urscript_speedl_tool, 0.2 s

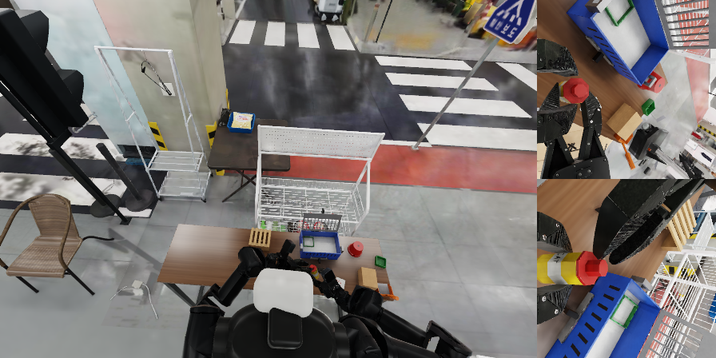R 280 1196 369, -31 67 67, 83 -15 53, 36. L 244 1139 377, 82 56 15, 44 -43 -79, 36. Camera 1303, 3 77 64, 100 -3 0

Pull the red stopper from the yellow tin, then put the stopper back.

speedl(in_tool([0.000, 0.000, 0.000, 0.00, 0.00, 0.00]), a=5) # right
rq_move(255) # right
speedl(in_tool([-0.004, -0.004, 0.017, 0.00, 0.00, 0.00]), a=5) # left
rq_move(155) # left
